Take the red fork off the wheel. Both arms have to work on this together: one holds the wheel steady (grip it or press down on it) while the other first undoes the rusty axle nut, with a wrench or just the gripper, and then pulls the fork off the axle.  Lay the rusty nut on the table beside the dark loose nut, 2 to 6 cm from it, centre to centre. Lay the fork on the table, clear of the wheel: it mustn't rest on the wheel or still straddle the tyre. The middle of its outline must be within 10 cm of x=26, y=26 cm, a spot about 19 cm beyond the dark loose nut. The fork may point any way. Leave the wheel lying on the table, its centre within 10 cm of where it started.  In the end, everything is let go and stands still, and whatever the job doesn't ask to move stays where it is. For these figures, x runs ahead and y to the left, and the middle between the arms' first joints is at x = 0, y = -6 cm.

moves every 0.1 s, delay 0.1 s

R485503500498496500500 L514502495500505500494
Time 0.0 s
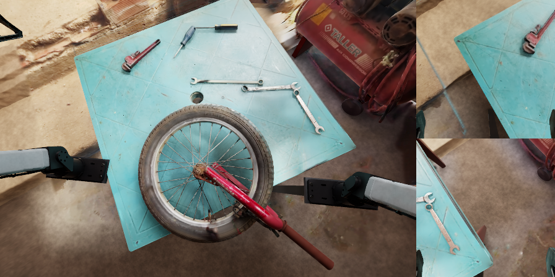C576 R611583311503588547600501491098 L378585333502588547600502491098

R471507499495493499500 L527504490500510501494
R473507499496494500500 L525503490500509501500
R472510497495495500500 L527501488501510501491
R468511495494494499500 L530502486501511501491
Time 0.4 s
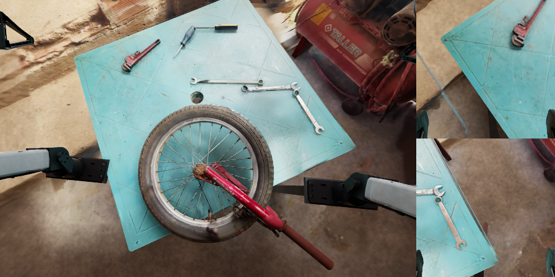C576 R603584312500590545600500499098 L385587330506589545598503481091

R460513493493492499500 L537505483501513501495
R473509495495496499500 L525502487502509500500
R475510494494497499494 L524502488502508500491
R470513493494495498494 L527504487502510500491
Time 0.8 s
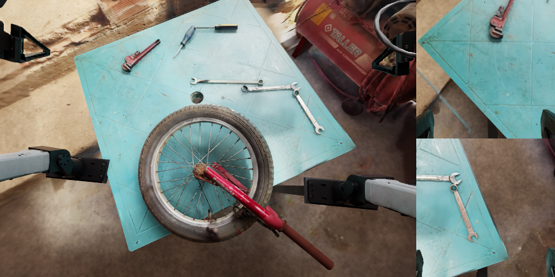C576 R591587310496592539600500510097 L396589325511590542595503468082

R462516492492493498500 L534507483501513500495
R474512494494496499500 L524504488502509500500
R475512494495497499500 L524503488502509499491
R470512492495495498500 L526505486502510500491
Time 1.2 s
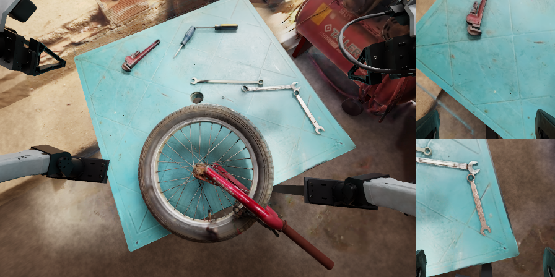C576 R580591308494594532598499519093 L406591320516590540589504455074

R462515491494492498500 L532507481502513500495
R474512494495496498500 L523504487502508499500
R474512493495496498495 L522504487502508499490
R469511492495495497495 L526505485502509499491
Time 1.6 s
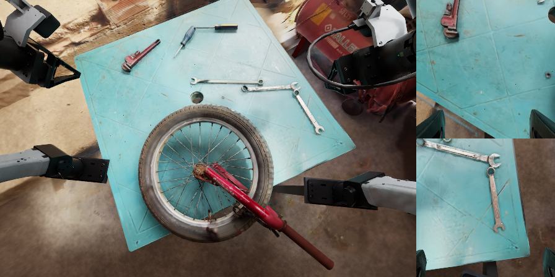C576 R569595306493596526596499529091 L416594314522590537582504442062

R462513490495492497500 L532507480501513499495
R473509494496496498500 L522504486501508499500
R473507494498496498500 L522504486502508499491
R469506493499495499500 L526505484502510499491
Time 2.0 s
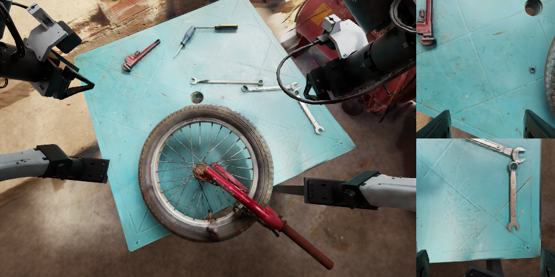C576 R558599303494598520593498538089 L424597309526590534574504433056

R460507492498493499500 L531507479502513499500
R471504496499496499500 L522504485501508499500
R469503497500496500500 L522505484501508500491
R465502496502494500500 L526507482502510500491
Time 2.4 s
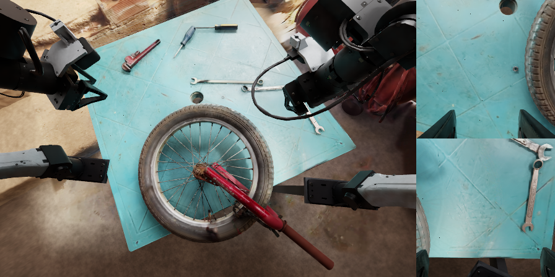C576 R549604299496599514589497546089 L432599302531590531564504423047

R458503493501492500500 L532510478502513500500
R468501497502495501500 L522508485501508500500
R468503497502496501500 L522507483501508500492
R465504496502495501500 L526507480502509500492
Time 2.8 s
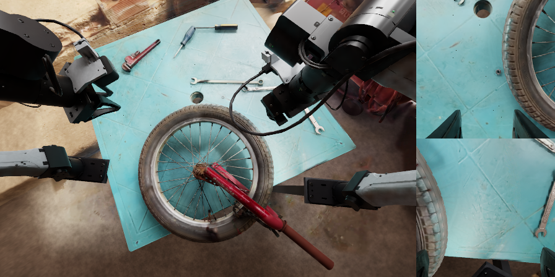C576 R538608295498599511584496554089 L441601295535589527553505415039

R457508493501492500500 L531508475502512500500
R467506496501495500500 L522508483501508500500
R469509496502495500500 L521508482502508500494
R468511495502494500500 L524507478502509499494
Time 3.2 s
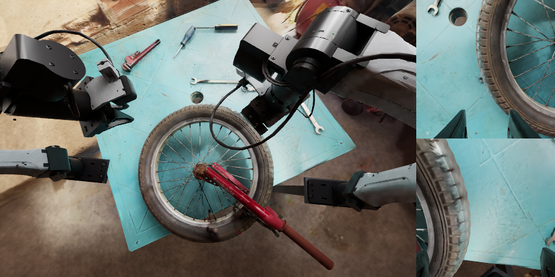C576 R528612292500600509579495561089 L449603288539589524542506409032

R463517492502492498500 L529509472502512500500
R471512495501494499500 L520508481502508500500
R479513499502495498500 L521509481502508500500
R483514503502496498500 L524509478503509499500
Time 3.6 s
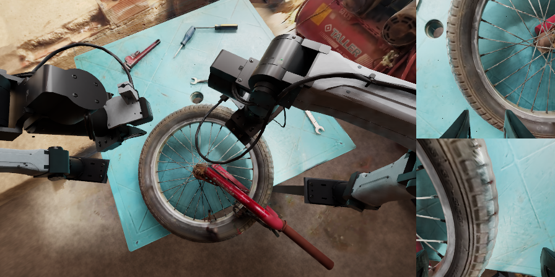C576 R520620288504600507573492568089 L458606280542588520530507405028

R482519503502495497500 L529512471503512500500
R486514502502495498500 L519509480502508500500
R490506502502496499500 L519510481503509500500
R493498502503497501500 L522510478504510499500
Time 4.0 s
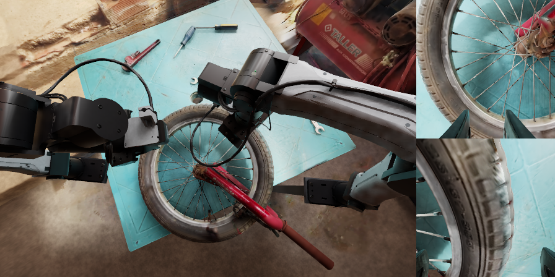C576 R517625288508599507571490570089 L464609272544588517520509402028

R493497503503498501500 L527516471504513500500
R493498502502498501500 L518513480504510501500
R493498502502498501500 L518515482505511500500
R494497502 L521515483506512499500
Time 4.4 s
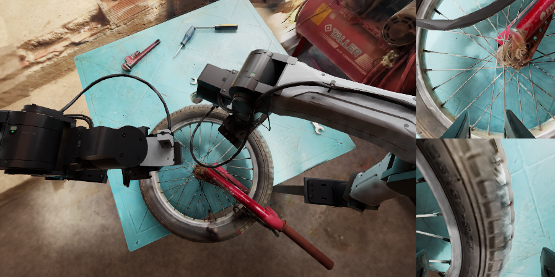C576 R517625288508599507570489570089 L472613264547587514510511401028

R495497502 L522520481506513500500
R497498502 L517521484505512502500
R498500501 L510513490504508501500
L509511493504507501500
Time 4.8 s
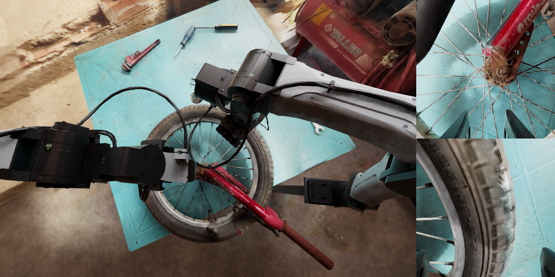C576 R516625289507599509569489571089 L478619259548587512499514401028

L510510494504507500500
L510512495504507501500
L508512495504507501500
L507511496504506500500
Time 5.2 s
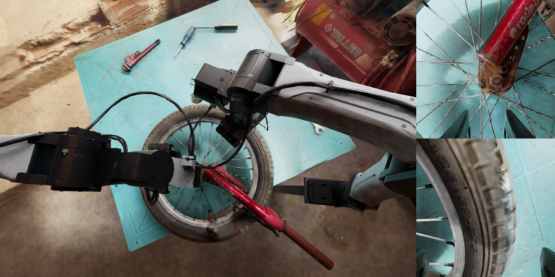C576 R516625289507599509569488571089 L480621258549587512495516401028

L507510495503506500500
L506510496503506501500
L507510496503506501500
L506508495503505500500
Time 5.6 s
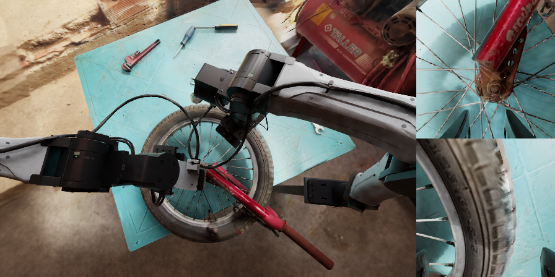C576 R516625289507599509569489571089 L482624258549587511491518402028

L504505496502504500500
L502504496502503500500
L502503497
L502503497
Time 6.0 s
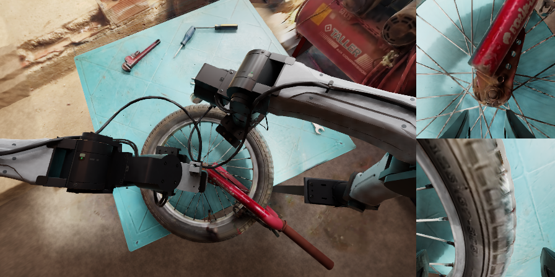C576 R516625289507599509569489571089 L483625257549586511489519402028

L502503498
L501503499
L500502500
hold
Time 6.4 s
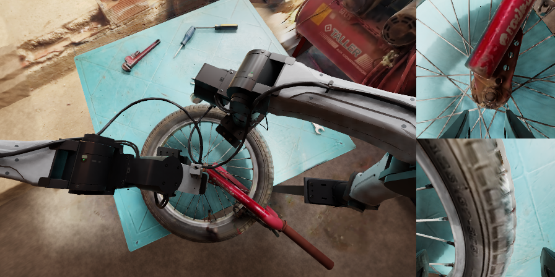C576 R516625289507599509569489571089 L483625257549586511488520403028

hold
hold
R502509498500502501500 L504505500
R503518497500503501500 L507509500
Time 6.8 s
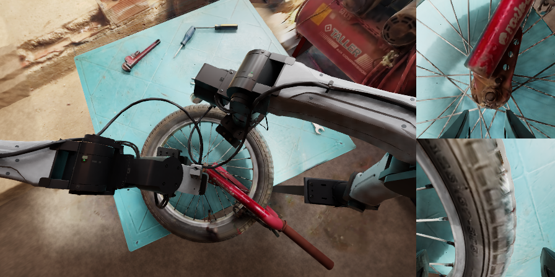C576 R515625289506599510569489571089 L483625257550586512487520403028

R509526496499503499500 L507513500
R513527495498503497500 L506513500
R512519496499502498500 L505510500
R512514497499502498500 L503507501
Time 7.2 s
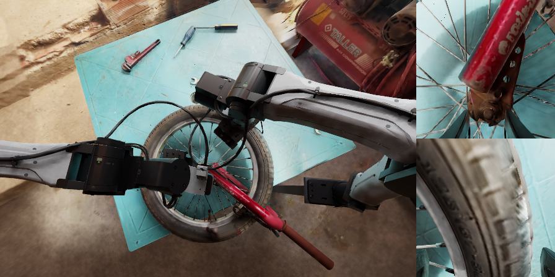C576 R514633289505599510570489571089 L486629256550586512487520403028

R512508497499502498500 L501503501
R511505498 L501502501
R510503498499502499484 L501502501499500501472
R510502498499502499484 L501502501499500501472
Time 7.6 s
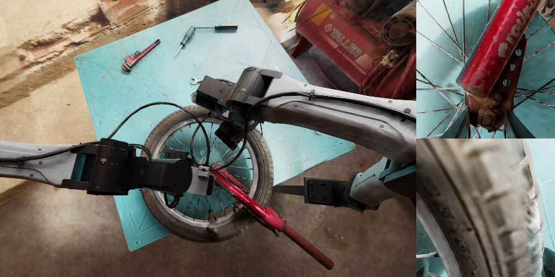C576 R515635289505599510570489571085 L487630256550586511487520403021

R510501499500502499492 L500502502500499501488
R510501499 L500502502500499501488
R508499499 L500502502499499501488
R505496500 L500502501
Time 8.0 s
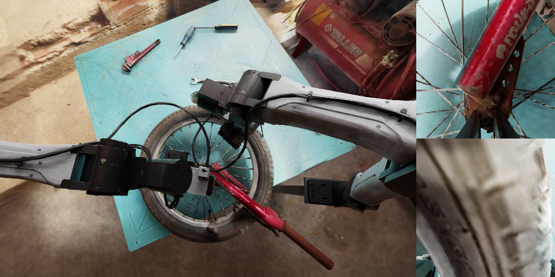C576 R516637288507599509570489571074 L487630256550586511487520403013

R503495500501501500473 L500502500
R502497500500501500473 L500502500
R501498499499500500486 L500502500
R500498499499500501487 L500502499
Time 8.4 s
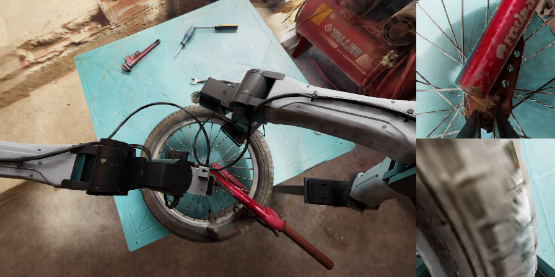C576 R517636289507599510571488569061 L487630256550586511487520403013

R499498498499499501487 L500502500
R499498498 L500501500499492499490
R499498498 L500500500498484498490
R499498499 L500500501497476497490
L500500502497472496490
L500499502496470495490
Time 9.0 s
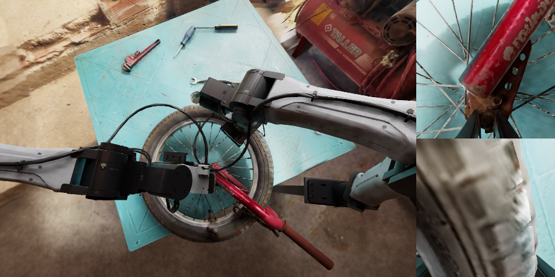C576 R517636289507599510571488569061 L487630256549585517500519402013

L500499502496469495490
R499498499 L500498502495469495490
L500498503495469494490
L500497502495469494490
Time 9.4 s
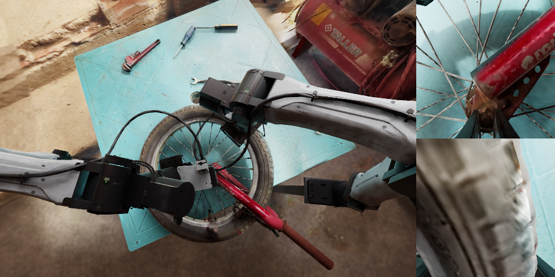C576 R517636289507599510571488569061 L487630256546584528527516405013

L500497502496469493490
L500496502496469493490
L500496502496469492490
L500495502496469492490
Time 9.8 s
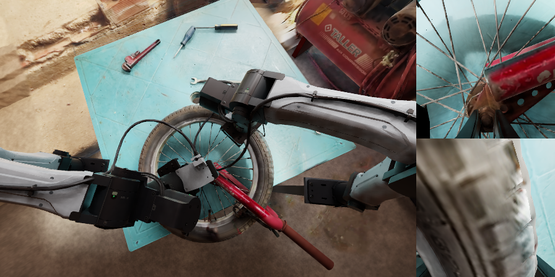C576 R517636289507599510571488569061 L487630256540584538553513416013

L500493502496468492490
L500492502496469491490
L500491502496469490490
L500490501496469490490
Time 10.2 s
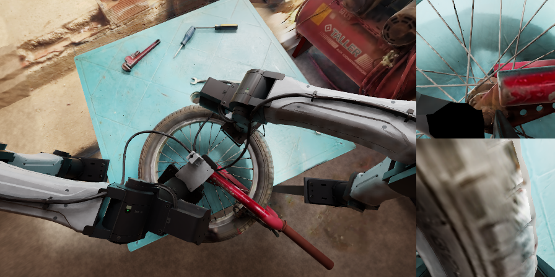C576 R517636289507599510571488569061 L488630257529584546578507438013

L500489501497469490490
L499482500498477491490
L499476499499486492490
L499475499500493493490
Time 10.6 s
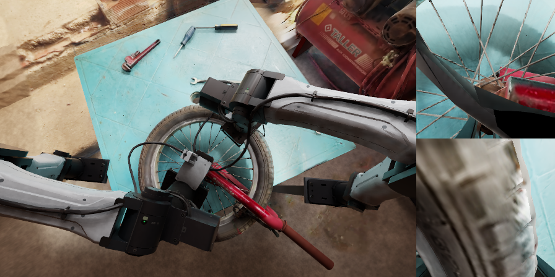C576 R517636289507599510571488569061 L487628257521584550591503458013

L498475498501496494490
L503474496500498493490
L504472495501499493490
L504473496501499493490
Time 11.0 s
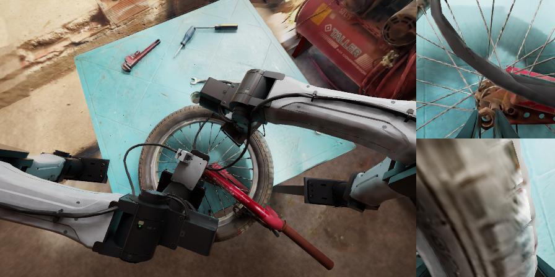C576 R517636289507599510571488569061 L486625256518584551592504460013

L503475496501499493490
L503476496501499493490
L503477497501500493490
L504479497501500493490
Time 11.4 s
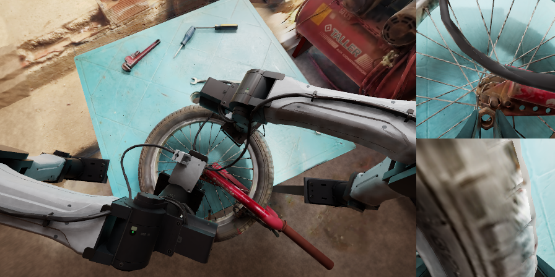C576 R517636289507599510571488569061 L485623255518584550592504460013

L504480499501500494490
L504480499501500494490
L504481499501500494490
L504483499501500494490
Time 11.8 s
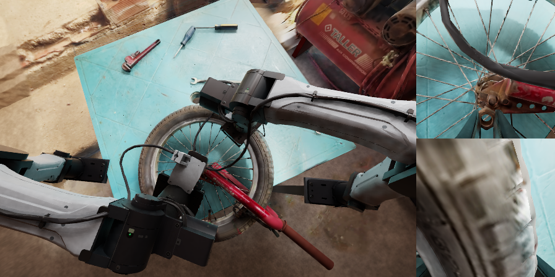C576 R517636289507599510571488569061 L485622255519584550592503460013

L504483499501500494490
L502485500501499495490
L501488500501499496490
L501490501500499496490
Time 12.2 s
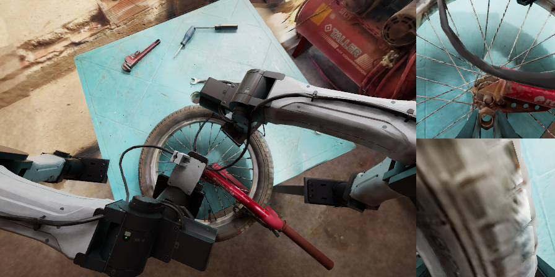C576 R517636289507599510571488569061 L486620255521583551592502460013

L500493500
L498494501
L498494500
L499496500
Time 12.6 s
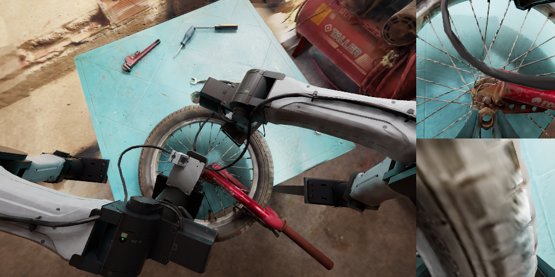C576 R517636289507599511571488569061 L486619255522583552592500461013

hold
hold
L499502500
L499502500
L499502500
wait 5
L490504512499504503490
L482506524498507506490
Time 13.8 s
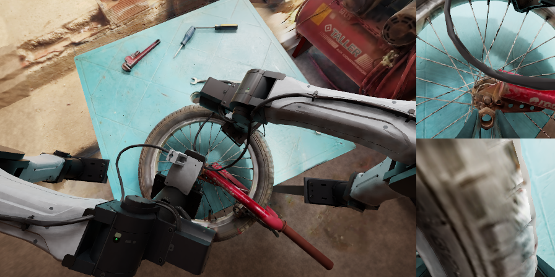C576 R517636289507599511571488569061 L486618255523583551592499461013

L482503522498508506490
L481506526498510507490
L479514526497513508490
L474521530497515510490
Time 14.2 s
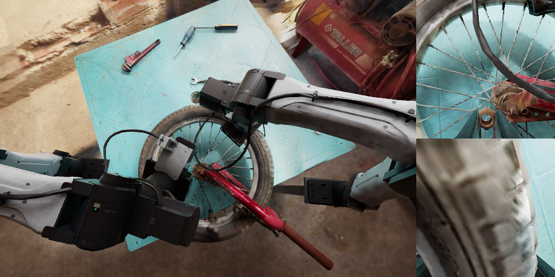C576 R517636289507599511571488569061 L480619262524584548590500455013

L480516523497513509490
L479514521497515509490
L478514522497516507490
L471515528497516508490
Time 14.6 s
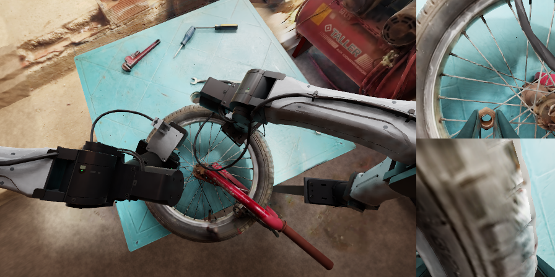C576 R517636289507599511571488569061 L472623271525587544584503446013

L478511520497514507490
L479509518497514506490
L476510519497515505490
L470510524498515505490
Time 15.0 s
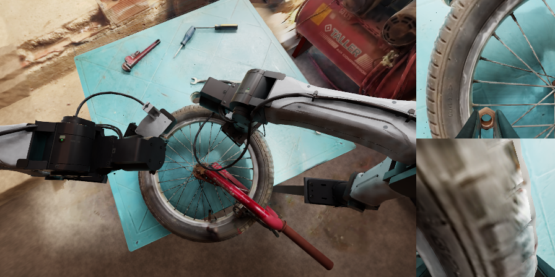C576 R517636289507599511571488569061 L464625279526588539578505438013

L478507517498513504490
L479509515498514504490
L476513517498515504490
L469514522498516504490
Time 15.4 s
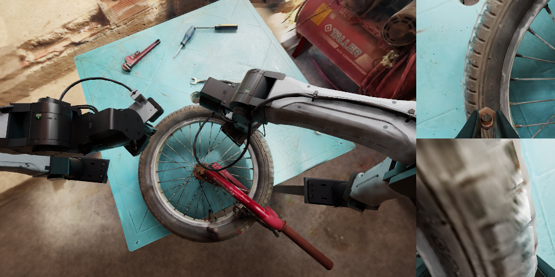C576 R517636289507599511571488569061 L455626287528589537573505431013

L478510514498515503490
L483517512498517503490
L485527513498519503490
L480535516498520504490
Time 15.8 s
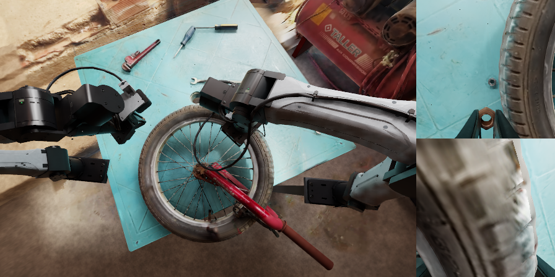C576 R517636289507599511571488569061 L446629294531589534566506425013

L487525508497518504490
L496528502496518503490
L504533500496517501490
L502541499495516503490
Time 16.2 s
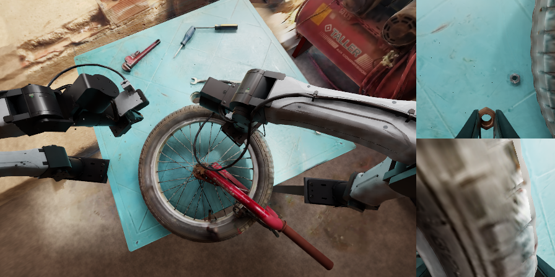C576 R517636289507599511571488569061 L442637299533589531556508417013

L499541497494514505490
L500527496495511503490
L501522496495509502490
L502521496495508501490
